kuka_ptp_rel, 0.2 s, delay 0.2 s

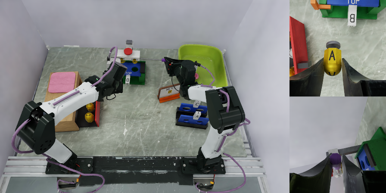R joints 15 105 52 40 3 93, 500 -149 180, 96 20 -21, -22 1 -98, 16. L joints -38 89 67 -28 -25 -28, 346 109 157, 72 -2 -69, -2 -100 2, 30. Camera -178 0 946, 51 -3 -86, -1 -100 4

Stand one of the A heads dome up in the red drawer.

R: GRIP(9.1)
L: PTP_REL {A1 2.59, A2 3.96, A3 8.16, A4 -9.12, A5 3.82, A6 0.38}
L: GRIP(0.0)
